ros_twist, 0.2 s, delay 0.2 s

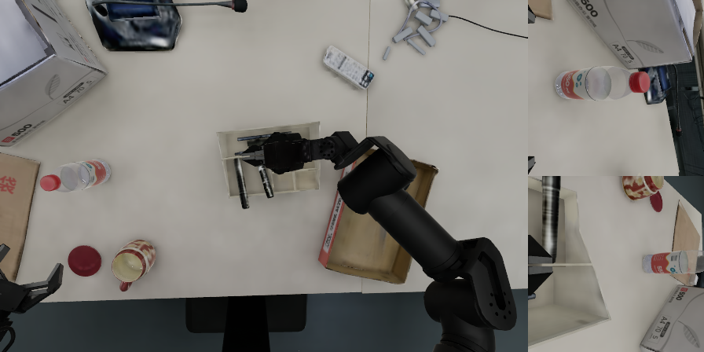R 450 -5 145, -12 77 -63, 99 12 -5, 3. L 251 441 200, 74 -28 -61, -36 -93 -1, 107. Camera 498 -3 877, -13 -4 -99, 2 -100 4

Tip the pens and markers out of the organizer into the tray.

right_twist: {linear: {x: -0.047, y: -0.263, z: 0.061}, angular: {x: -0.19, y: -0.31, z: 0.51}}
right_gripper: {position: 0.000}
left_twist: {linear: {x: 0.000, y: 0.000, z: 0.000}, angular: {x: 0.00, y: 0.00, z: 0.00}}
left_gripper: {position: 0.107}
